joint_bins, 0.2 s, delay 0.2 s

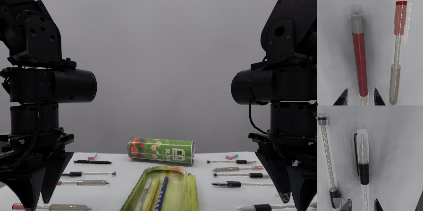R joints 26 95 41 -32 2 108, 220 -197 42, 1 0 -100, -99 -12 -1, 22. L joints -30 96 43 -33 -1 -117, 217 175 42, 1 0 -100, 100 -6 1, 24. Camera -28 -8 190, 100 2 -3, 2 -100 -1

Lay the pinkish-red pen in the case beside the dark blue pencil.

128 128 128 128 128 128 67 128 133 126 135 128 128 72
